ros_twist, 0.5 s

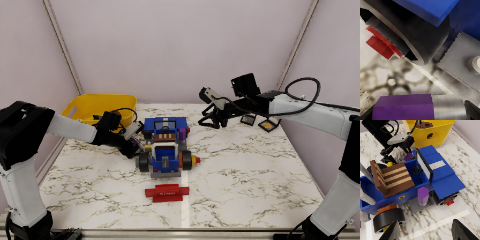R 365 -94 211, 28 79 -54, 94 -33 0, 56. L 392 201 14, 43 -49 -76, -75 -66 0, 93. Camera -161 -1 647, 76 0 -65, 0 -100 1

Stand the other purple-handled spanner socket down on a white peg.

right_twist: {linear: {x: 0.000, y: 0.000, z: 0.000}, angular: {x: 0.00, y: 0.00, z: 0.00}}
right_gripper: {position: 0.056}
left_twist: {linear: {x: 0.001, y: 0.000, z: 0.000}, angular: {x: 0.00, y: -0.01, z: -0.01}}
left_gripper: {position: 0.094}
